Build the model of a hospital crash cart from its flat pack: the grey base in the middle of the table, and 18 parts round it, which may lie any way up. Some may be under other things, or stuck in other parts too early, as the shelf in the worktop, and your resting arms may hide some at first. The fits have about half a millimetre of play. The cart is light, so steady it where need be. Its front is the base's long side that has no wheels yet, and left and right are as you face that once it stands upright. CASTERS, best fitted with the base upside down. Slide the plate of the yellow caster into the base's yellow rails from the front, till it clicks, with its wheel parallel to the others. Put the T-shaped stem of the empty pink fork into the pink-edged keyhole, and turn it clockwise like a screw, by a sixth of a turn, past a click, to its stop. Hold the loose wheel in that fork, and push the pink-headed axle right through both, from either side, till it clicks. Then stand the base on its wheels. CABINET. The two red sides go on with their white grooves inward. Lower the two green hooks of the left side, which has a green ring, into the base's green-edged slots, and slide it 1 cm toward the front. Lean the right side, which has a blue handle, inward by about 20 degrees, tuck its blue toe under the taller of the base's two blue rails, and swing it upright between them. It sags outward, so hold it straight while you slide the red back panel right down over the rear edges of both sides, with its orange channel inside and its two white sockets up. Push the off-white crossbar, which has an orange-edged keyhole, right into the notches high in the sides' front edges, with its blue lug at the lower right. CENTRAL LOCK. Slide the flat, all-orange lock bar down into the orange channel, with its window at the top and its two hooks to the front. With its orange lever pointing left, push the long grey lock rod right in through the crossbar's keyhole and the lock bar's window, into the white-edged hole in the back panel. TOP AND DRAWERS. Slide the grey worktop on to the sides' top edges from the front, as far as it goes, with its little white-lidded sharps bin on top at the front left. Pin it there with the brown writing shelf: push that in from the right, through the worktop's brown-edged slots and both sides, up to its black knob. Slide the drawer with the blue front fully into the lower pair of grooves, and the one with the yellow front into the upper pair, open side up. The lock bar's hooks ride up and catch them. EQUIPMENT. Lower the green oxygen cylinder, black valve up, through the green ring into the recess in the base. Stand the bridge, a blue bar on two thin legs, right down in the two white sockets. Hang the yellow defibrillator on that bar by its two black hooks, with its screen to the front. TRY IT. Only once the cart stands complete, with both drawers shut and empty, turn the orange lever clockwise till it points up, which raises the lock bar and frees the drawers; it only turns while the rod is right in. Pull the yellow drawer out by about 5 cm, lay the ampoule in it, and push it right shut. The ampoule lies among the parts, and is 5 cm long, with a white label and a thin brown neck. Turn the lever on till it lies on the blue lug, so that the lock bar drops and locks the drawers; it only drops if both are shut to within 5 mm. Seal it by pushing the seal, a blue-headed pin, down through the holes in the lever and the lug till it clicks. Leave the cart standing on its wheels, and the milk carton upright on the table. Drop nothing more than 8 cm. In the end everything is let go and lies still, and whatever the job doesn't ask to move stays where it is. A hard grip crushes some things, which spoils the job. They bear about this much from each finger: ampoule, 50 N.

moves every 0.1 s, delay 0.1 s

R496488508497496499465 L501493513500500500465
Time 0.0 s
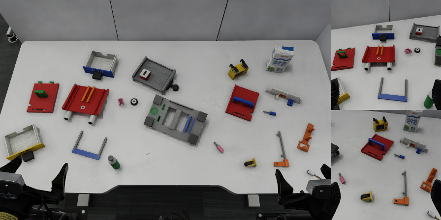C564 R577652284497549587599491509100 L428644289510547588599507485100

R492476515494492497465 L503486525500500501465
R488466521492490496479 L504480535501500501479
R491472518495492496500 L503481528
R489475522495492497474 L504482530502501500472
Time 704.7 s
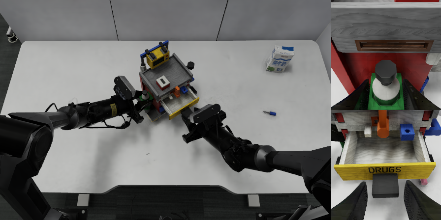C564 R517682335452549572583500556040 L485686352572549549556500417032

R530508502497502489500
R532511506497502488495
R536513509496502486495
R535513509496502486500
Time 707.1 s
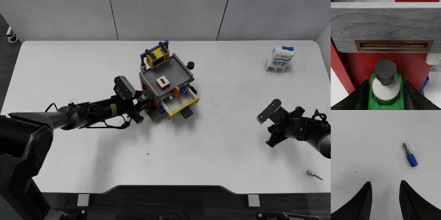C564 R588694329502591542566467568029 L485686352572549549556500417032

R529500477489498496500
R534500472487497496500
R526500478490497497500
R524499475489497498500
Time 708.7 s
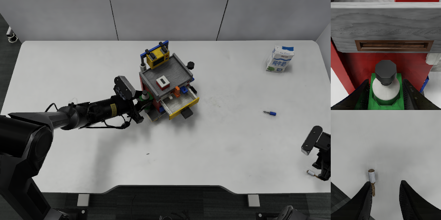C564 R614693299503600507557493582029 L485686352572549549556500417032

R499511487495499503500
R500511488496499503500
R501511489496499503500
R501511489496500503500
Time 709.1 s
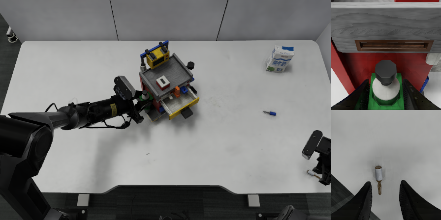C564 R614695296502600504556496582029 L485686352572549549556500417032

R499509492497500502500
R498507493497500502500
R498505494497500502500
R498504495498500502500
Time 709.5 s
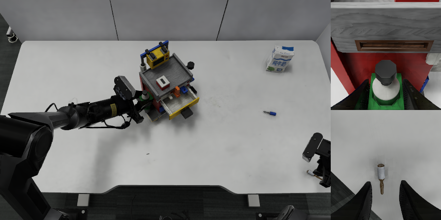C564 R615696295501600503556497583029 L485686352572549549556500417032

R498504495498500502500
R497504495498500502500
R497504496
R498503497
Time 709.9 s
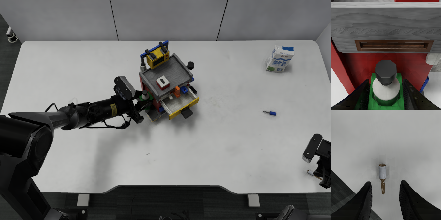C564 R615697294501600502556498583029 L485686352572549549556500417032

hold
hold
hold
hold
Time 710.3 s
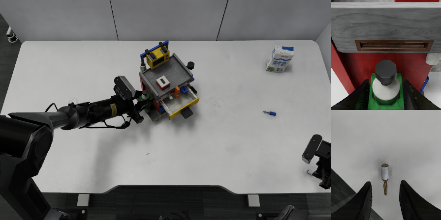C564 R615697293500600501556499583029 L485686352572549549556500417032

R499508500
R499514500
R500517501
R501511502
R501509503
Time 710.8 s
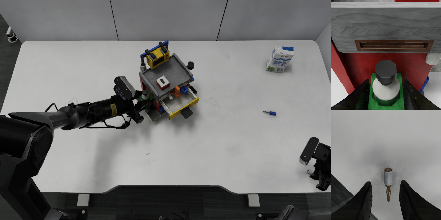C564 R614701293499600500556500583029 L485686352572549549556500417032

R500509502
R499510502
R499509502
R499509502
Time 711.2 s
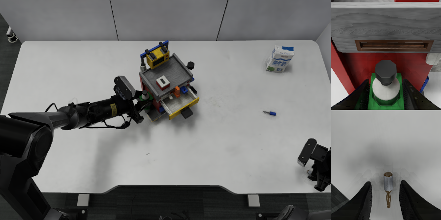C564 R614705292500600500556500583029 L485686352572549549556500417032

R499509502
R499507503
R499504503
R499501503
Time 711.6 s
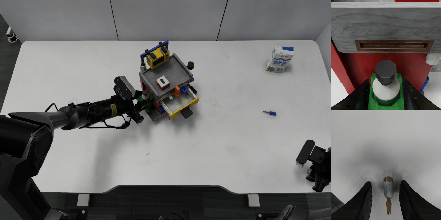C564 R614707292500600500556500583029 L485686352572549549556500417032

R498500502
R498500502
R498500502
R499500502
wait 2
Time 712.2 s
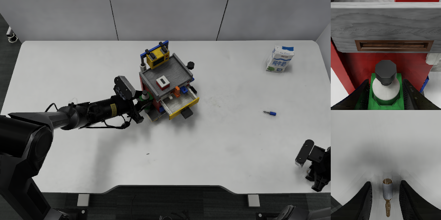C564 R614708293500600501556500583029 L485686352572549549556500417032

hold
hold
R500500500499500501479
R500500500499500501479
R500500500499500500491
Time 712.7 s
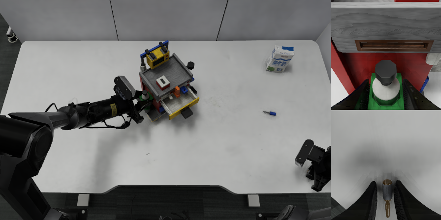C564 R614708293500600501556500583018 L485686352572549549556500417032

hold
hold
hold
R501493501
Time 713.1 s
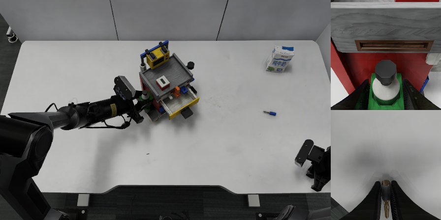C564 R614708293500600500556500583009 L485686352572549549556500417032

R502486501
R500478502500499500500
R500473503
R497472513501494499500
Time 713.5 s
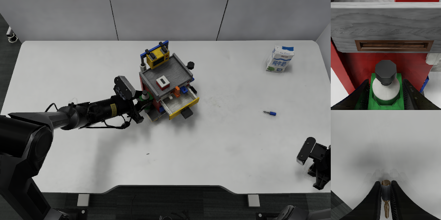C564 R614704294499600500556500583009 L485686352572549549556500417032

R495473523501491499500
R490477532502488498500
R488481536502487498500
R487485534502488498500
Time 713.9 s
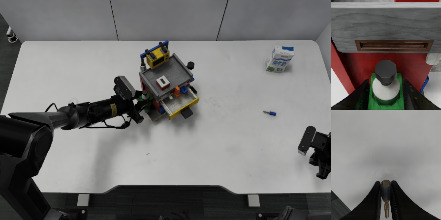C564 R612697302500600502547498588009 L485686352572549549556500417032

R484488533502488498500
R481490533501488498500
R479490534501488499500
R486492523501492499500
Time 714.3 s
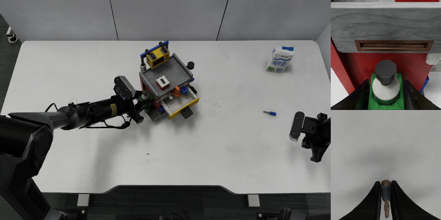C564 R608693313502600505536495593009 L485686352572549549556500417032

R484492521501492499500
R479491523501491499500
R474490529501489499500
R481492520501492499500
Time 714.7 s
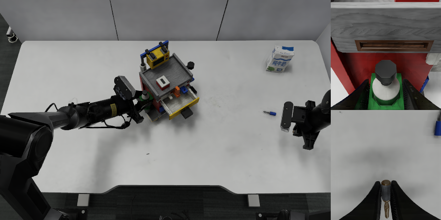C564 R600690323502600507523493597009 L485686352572549549556500417032

R480492518501492499500
R476492519501491499500
R470490524502489499500
R478492517502493499500
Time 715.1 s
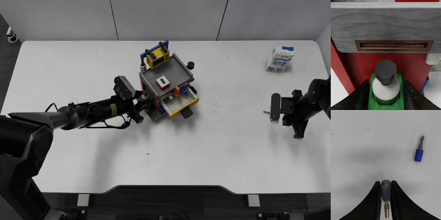C564 R593688331501600509513491599009 L485686352572549549556500417032

R477492515502493499500
R473491516501492499500
R467490519502490499500
R476492513501493500500
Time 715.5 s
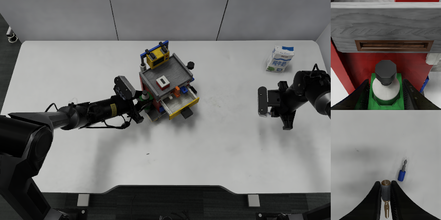C564 R583686337501599512503488599009 L485686352572549549556500417032

R475492511502493500500
R471491511502492500500
R463489514502491500500
R473492510501494499500
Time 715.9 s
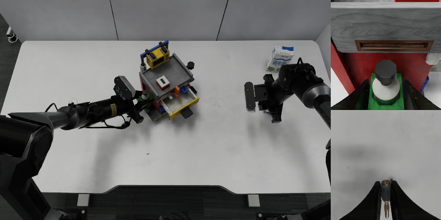C564 R574683342499599514493486599009 L485686352572549549556500417032

R473492508501494499500
R470491507502493499500
R463489508503491500500
R473492505502493500500
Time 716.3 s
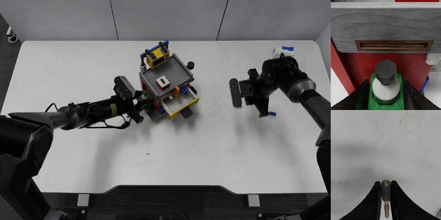C564 R563681345498599515485485598009 L485686352572549549556500417032

R473492504502493500500
R469491503502493500500
R461489503502492500500
R472491502502494500500
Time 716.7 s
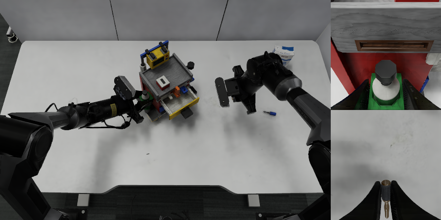C564 R552679347496598517476482596009 L485686352572549549556500417032

R472492500502494500500
R469491499502493500500
R462489499502492500500
R472491498502494500500
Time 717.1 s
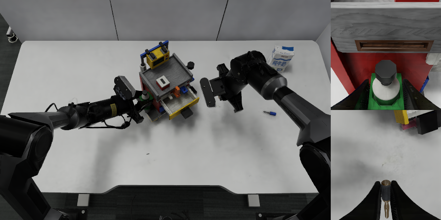C564 R543677348494598518470481593009 L485686352572549549556500417032

R472491496502494500500
R469491495502493501500
R465490495502493501500
R461489492502492501500
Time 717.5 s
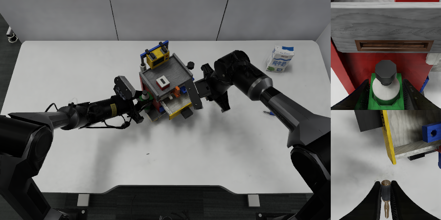C564 R530675346491598520461479589009 L485686352572549549556500417032

R461489489502492501500
R464489489502493501500
R467491490502493501500
R472493491502494501500
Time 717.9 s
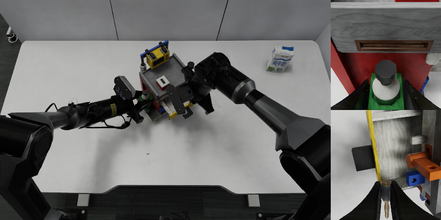C564 R517672343488597520453477585009 L485686352572549549556500417032

R477494492502495500500
R482495493502497500500
R490495497
R494500500
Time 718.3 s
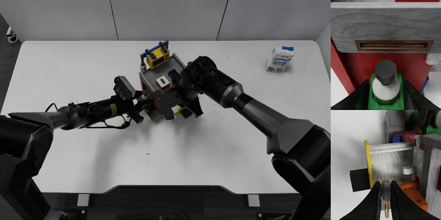C564 R509671340486597521448475582009 L485686352572549549556500417032

R496503502501499500500
R496505502
R496505502
R494504502
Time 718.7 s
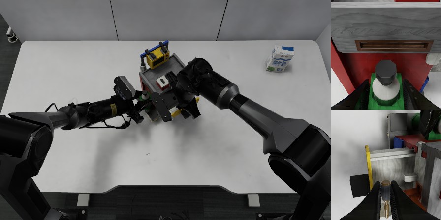C564 R507673340487597520447477582009 L485686352572549549556500417032

R494505503
R494504503
R496502503
R498500502
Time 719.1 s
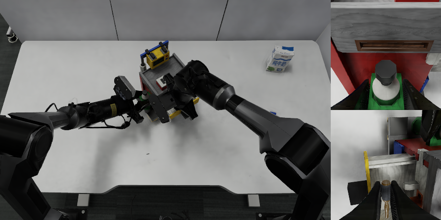C564 R506676340487597519447477581009 L485686352572549549556500417032

R499498502
R500498502
R500498502
R500498502
R500498502
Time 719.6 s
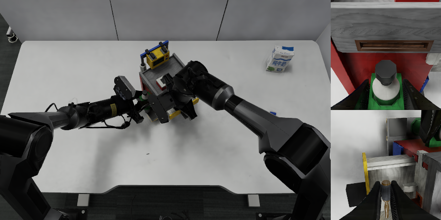C564 R505676340487597520447476581009 L485686352572549549556500417032

R500498501
R500498500
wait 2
R500498500
R500498500
hold
